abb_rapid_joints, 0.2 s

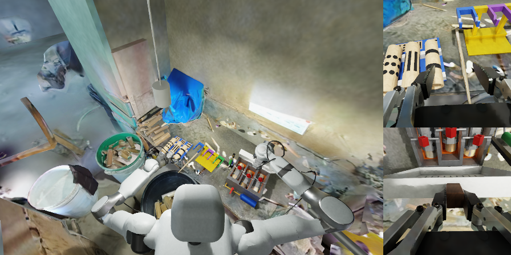R joints 90 22 -122 107 -15 21 -70, 494 -444 343, 41 -26 -88, 55 83 1, 24. L joints 28 -37 18 -96 -55 31 8, 603 151 165, 62 -50 -60, -62 -78 0, 60. Camera -110 18 1335, 67 2 -74, 4 -100 1
T_ROB_R: MoveAbsJ [90.0,22.4,-121.5,107.3,-15.2,21.0,-69.7], vmax, fine, tool0;
T_ROB_R: g_MoveTo 24.2;
T_ROB_L: MoveAbsJ [27.6,-37.0,18.1,-96.3,-54.6,30.6,8.4], vmax, fine, tool0;
T_ROB_L: g_MoveTo 60.1;

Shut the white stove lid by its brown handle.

T_ROB_R: MoveAbsJ [91.3,18.0,-123.7,115.9,-17.5,16.0,-72.0], vmax, fine, tool0;
T_ROB_R: g_MoveTo 17.2;
T_ROB_L: g_MoveTo 60.5;
